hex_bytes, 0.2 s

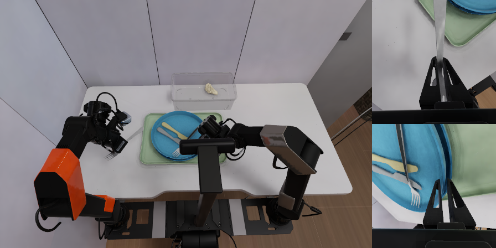R 64 792 396, -37 88 28, 70 47 -54, 10. L -243 705 375, 23 93 30, 78 1 -62, 8. Camera 843, -1 84 55, 100 1 0

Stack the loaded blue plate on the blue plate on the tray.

8047F37F97F180C7F8C47800800800800800800FFF
